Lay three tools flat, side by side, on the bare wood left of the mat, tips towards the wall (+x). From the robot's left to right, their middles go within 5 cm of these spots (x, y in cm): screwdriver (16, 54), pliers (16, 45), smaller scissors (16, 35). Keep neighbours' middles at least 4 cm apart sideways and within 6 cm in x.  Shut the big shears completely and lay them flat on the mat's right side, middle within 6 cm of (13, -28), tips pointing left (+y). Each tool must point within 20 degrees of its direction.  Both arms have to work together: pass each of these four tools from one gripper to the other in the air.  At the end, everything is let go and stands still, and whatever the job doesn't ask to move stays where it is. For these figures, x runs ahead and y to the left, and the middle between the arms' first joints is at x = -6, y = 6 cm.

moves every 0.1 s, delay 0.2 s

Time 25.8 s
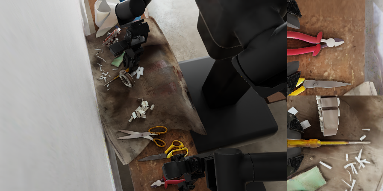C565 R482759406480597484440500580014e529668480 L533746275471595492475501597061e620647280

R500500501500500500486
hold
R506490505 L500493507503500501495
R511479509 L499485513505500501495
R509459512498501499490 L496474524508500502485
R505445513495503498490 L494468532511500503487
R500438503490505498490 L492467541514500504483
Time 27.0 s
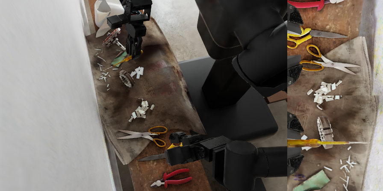C565 R489728402486592463451526583014e534659492 L529728302463590523477467591038e625646285

R525500435480509491490 L491490558520500505500e501516518
R527501434480509490490 L491490557520500505500e501518520
R526501436480509490490 L491491554518499504500
R526501438480509491490 L491492551517499504500
R520502453485507493490 L493493539513500503500
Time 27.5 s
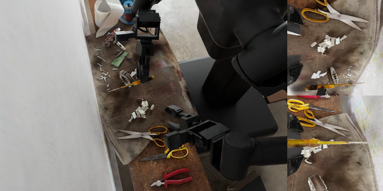C565 R500727368490574434471561573014e548672478 L524722331455573551481436574037e626652293

R517502466490504494490 L496496526509500502500
R507501483496502497490 L497498512505500502500
R504500494 L499500504
hold
hold
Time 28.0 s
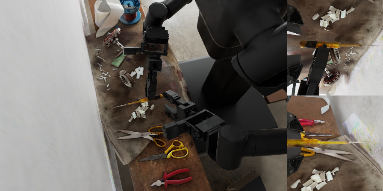C565 R507727351490561422483577562014e559677468 L522719345452561563484423562037e626656298

hold
L493509508
L487518517
L485519521
L485516520
L490509512500500501463
